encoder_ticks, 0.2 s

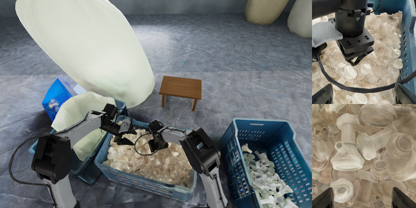R joints 34 124 78 -30 -5 15, 353 -48 284, 14 21 -97, 35 -92 -15, 59. L joints -17 112 84 -53 51 76, 335 72 440, -13 -77 -62, -99 14 3, 63. Camera -64 -54 1156, 67 0 -74, -1 -100 -1
2439,3461,2940,1702,1988,2223,59,1855,3318,2998,1450,2628,2912,63

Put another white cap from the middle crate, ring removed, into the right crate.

2438,3441,2942,1719,1976,2219,58,1856,3310,2994,1455,2628,2911,64
